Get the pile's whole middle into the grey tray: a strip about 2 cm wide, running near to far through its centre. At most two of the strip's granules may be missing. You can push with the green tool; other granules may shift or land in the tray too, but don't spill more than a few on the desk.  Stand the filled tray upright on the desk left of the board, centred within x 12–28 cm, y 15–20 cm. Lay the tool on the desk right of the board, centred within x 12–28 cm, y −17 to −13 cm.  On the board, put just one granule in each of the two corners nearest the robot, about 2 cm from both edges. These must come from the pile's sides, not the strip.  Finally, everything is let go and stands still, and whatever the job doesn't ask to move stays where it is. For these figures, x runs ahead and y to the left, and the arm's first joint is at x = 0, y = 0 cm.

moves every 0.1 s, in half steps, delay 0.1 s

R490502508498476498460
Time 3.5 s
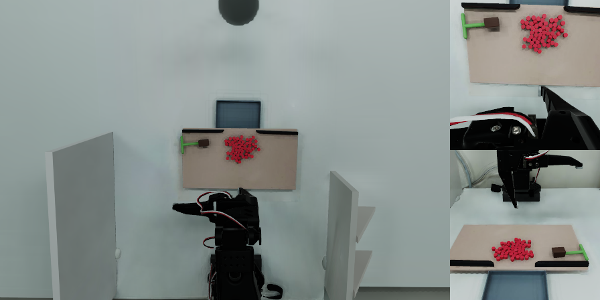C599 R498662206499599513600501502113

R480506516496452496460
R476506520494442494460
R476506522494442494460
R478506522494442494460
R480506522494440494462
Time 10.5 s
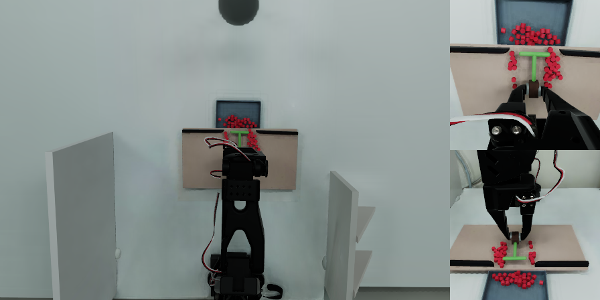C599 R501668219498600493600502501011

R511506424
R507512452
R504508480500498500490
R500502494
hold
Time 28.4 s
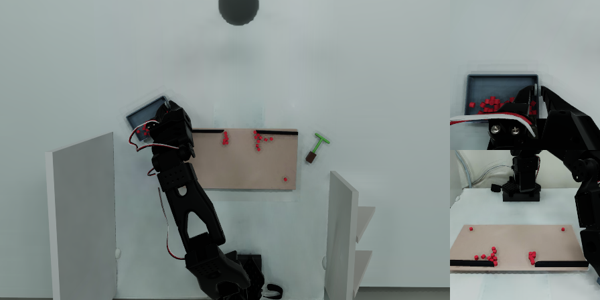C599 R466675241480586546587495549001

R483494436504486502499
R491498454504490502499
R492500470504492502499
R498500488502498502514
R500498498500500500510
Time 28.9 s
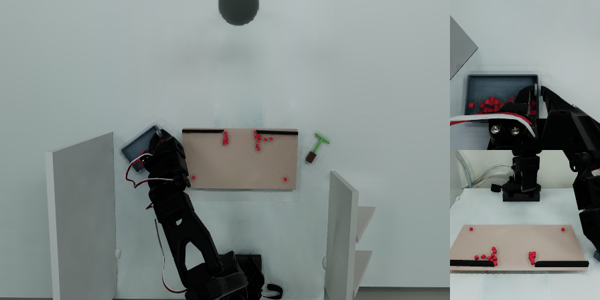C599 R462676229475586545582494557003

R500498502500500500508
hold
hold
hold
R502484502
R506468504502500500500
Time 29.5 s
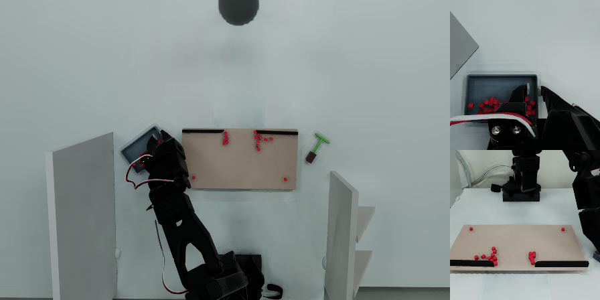C599 R463675228475586544582494557010

R520458492504500498534
R532462476502500498534
R543462463500502496524
R545456459502502496506
R537460465
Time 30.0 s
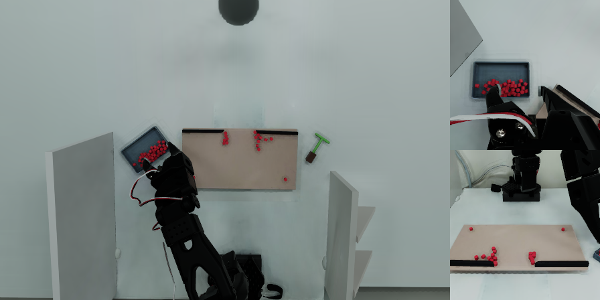C599 R468665223476586546582492557044

R530470474502500496500
R514484488
R500494498502500500500
hold
hold
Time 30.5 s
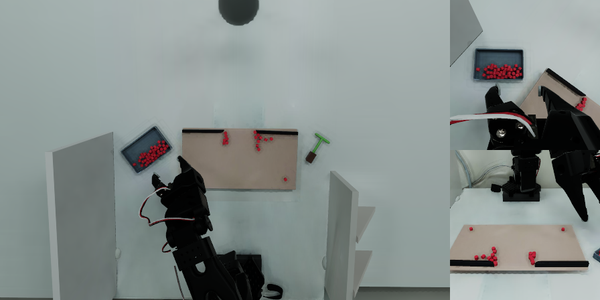C599 R473660219477585547582490557044

hold
hold
hold
hold
hold
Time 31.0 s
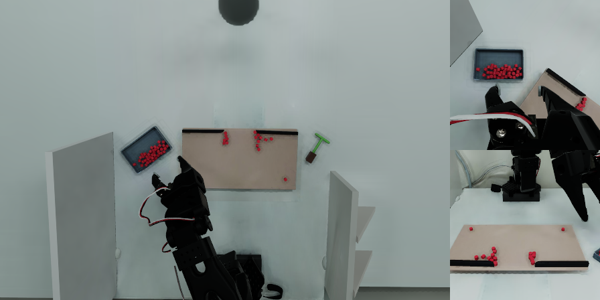C599 R473660219477585547582490557044

hold
hold
hold
hold
hold
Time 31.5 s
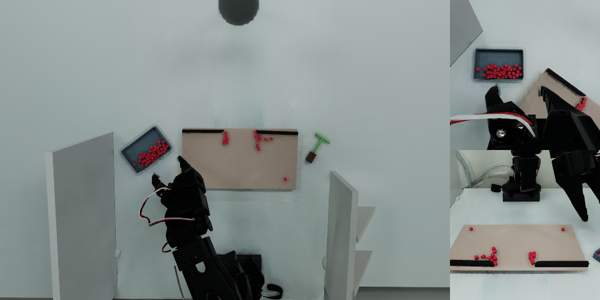C599 R473660219477585547582490557044

done
